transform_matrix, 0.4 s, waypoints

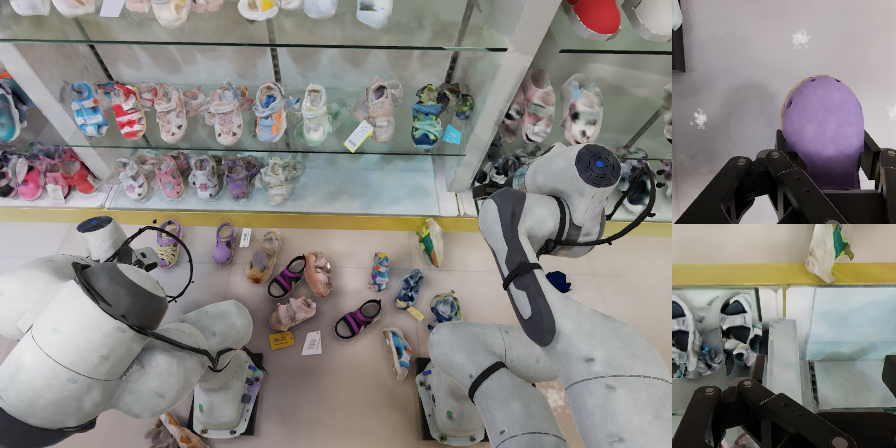R 347 -364 405, 48 0 -87, 1 100 0, 88. L 131 537 117, -26 1 -97, 3 100 0, 54. Camera -192 9 1108, 54 1 -84, 3 -100 0
right matrix: -0.875 0.006 0.484 0.347 0.007 1.000 0.001 -0.364 -0.484 0.004 -0.875 0.405; gripper: 0.088
left matrix: -0.965 0.033 -0.260 0.131 0.032 0.999 0.010 0.537 0.260 0.002 -0.965 0.117; gripper: 0.054

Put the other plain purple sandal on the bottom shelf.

left matrix: -0.961 0.105 -0.256 0.232 0.103 0.994 0.020 0.423 0.256 -0.007 -0.967 0.134; gripper: 0.015
